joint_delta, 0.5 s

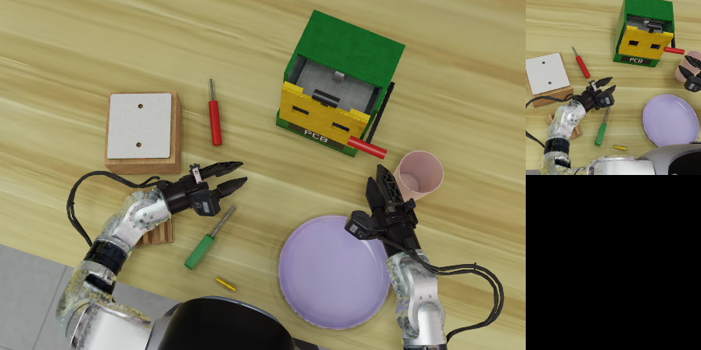R joints -6 -43 14 -15 -34 -5 18, 336 -119 155, 84 49 -24, -32 9 -94, 35. L joints -5 32 -12 20 14 -42 -23, 294 97 84, 67 -73 -14, 61 44 66, 25. Camera 73 -18 978, 25 8 -97, 31 -95 0

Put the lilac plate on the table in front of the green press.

R491478486526474469474499 L452595411408539478329498
